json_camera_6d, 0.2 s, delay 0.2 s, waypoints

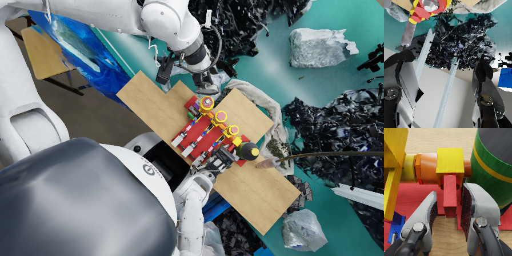R 158 85 846, 64 -64 43, 73 68 -7, 25. L 57 -131 582, 43 40 81, 18 -92 35, 58. Camera 985, 0 -8 -100
{"right": {"position": [0.158, 0.085, 0.846], "rotation": [0.252, -0.359, -0.898, 0.729, 0.682, -0.068], "gripper": 0.025}, "left": {"position": [0.057, -0.131, 0.582], "rotation": [-0.886, 0.002, 0.465, 0.182, -0.918, 0.351], "gripper": 0.058}}

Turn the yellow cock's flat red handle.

{"right": {"position": [0.158, 0.087, 0.847], "rotation": [0.254, -0.361, -0.897, 0.727, 0.683, -0.069], "gripper": 0.000}, "left": {"position": [0.058, -0.131, 0.581], "rotation": [-0.886, -0.003, 0.463, 0.186, -0.917, 0.351], "gripper": 0.058}}
